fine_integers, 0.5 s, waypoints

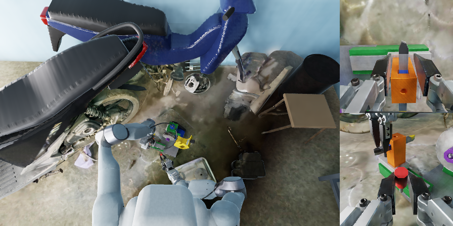R 400 55 141, 81 50 -31, 53 -85 0, 16. L 479 149 126, -8 4 -100, 36 93 1, 29. Camera 58 -6 1557, 44 0 -90, 2 -100 1
39995,5511,14082,-22192,-6389,-16129,1585,47855,14925,12622,-5572,-30033,-342,2906

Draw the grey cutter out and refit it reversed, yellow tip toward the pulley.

40134,5616,14250,-22207,-6391,-16120,0,47867,18220,17471,-1176,-32315,2224,3038
